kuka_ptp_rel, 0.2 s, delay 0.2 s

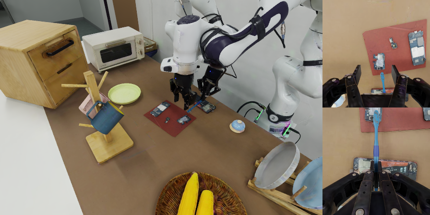R joints 31 9 32 -127 -36 139 86, 299 123 61, 38 3 -92, 10 -99 1, 9. L joints -22 -1 -9 -123 -1 121 -25, 478 151 132, 0 1 -100, -3 -100 -1, 63. Camera 898 574 638, -44 -60 -67, -80 59 0

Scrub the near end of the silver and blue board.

R: PTP_REL {A1 0.02, A2 0.05, A3 0.00, A4 -0.01, A5 -0.04, A6 0.03, A7 0.07}
R: GRIP(0.0)
L: PTP_REL {A1 -0.01, A2 -0.03, A3 -0.01, A4 -0.06, A5 -0.01, A6 0.01, A7 -0.01}
L: GRIP(63.2)
